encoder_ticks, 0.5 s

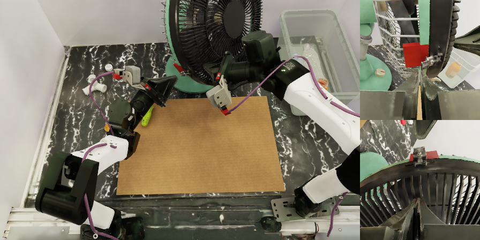R joints 27 84 79 -28 -35 -106, 363 -43 300, 36 82 -45, 24 38 89, 0. L joints -24 85 37 65 20 -31, 366 61 267, 68 -68 27, -72 -56 41, 0. Camera -171 63 942, 50 -1 -86, -11 -99 -5
2354,3001,2950,1729,1650,844,0,1772,3020,2468,2791,2279,1691,0

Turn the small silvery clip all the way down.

2354,3001,2950,1729,1650,844,0,1773,3022,2471,2780,2291,1691,0
